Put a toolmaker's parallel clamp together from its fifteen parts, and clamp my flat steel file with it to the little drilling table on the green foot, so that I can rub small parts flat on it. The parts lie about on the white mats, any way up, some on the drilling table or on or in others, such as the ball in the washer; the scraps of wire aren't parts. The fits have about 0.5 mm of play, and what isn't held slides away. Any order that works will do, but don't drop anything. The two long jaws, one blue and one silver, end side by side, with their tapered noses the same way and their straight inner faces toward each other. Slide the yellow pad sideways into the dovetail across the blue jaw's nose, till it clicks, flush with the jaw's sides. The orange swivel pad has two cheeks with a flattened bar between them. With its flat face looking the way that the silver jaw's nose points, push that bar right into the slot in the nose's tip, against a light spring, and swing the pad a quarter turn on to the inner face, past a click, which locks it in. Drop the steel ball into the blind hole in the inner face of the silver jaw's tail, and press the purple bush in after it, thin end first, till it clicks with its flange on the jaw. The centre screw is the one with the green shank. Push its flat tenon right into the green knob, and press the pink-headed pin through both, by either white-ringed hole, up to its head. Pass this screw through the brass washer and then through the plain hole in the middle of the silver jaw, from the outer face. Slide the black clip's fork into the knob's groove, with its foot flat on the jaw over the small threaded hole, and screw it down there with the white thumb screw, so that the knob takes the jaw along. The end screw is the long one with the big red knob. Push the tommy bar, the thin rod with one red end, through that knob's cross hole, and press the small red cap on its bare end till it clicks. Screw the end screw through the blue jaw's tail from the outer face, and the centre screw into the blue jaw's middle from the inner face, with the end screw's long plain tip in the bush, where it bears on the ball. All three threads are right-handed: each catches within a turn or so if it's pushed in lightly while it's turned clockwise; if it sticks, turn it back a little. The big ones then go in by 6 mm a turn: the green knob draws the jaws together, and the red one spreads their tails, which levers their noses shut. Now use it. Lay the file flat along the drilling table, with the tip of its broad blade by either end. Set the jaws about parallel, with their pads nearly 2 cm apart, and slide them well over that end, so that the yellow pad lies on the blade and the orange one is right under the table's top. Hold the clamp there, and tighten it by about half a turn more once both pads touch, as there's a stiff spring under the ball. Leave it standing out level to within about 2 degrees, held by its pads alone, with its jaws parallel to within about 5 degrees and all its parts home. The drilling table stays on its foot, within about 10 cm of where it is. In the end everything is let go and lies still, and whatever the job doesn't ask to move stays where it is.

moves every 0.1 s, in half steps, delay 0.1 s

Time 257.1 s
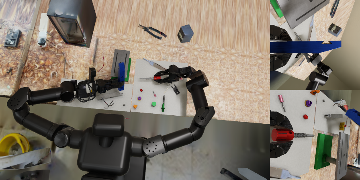C574 R535843370421561505502495600029e586786284 L481815355590533530544444430026e343778307

R492466500509494496490
R492468500509494496490
R492466500509494496490
R492468498507494495490
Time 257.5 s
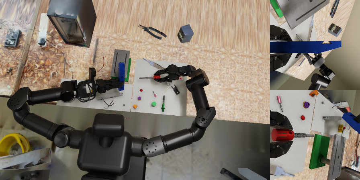C574 R533837370423563505498490599029e587784283 L481815355590533530544444430026e343778307

R492468500509492496490
R490468500509492496490e501502496
R488468499509492496490e501502494
R486470497511492496490
